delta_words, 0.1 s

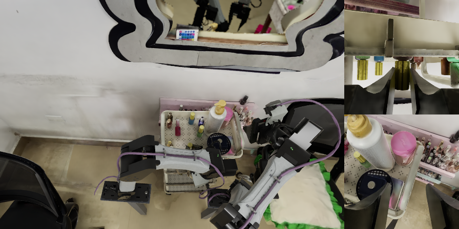R 318 649 360, -31 40 86, 94 2 33, 52. L 94 787 325, -17 80 57, -96 0 -29, 20. Camera 1016, 2 85 53, 100 -2 0

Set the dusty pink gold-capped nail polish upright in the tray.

R right 0 tipaway 0 open 1 L right 1 down 2 near 1 tipnear 1 close 7
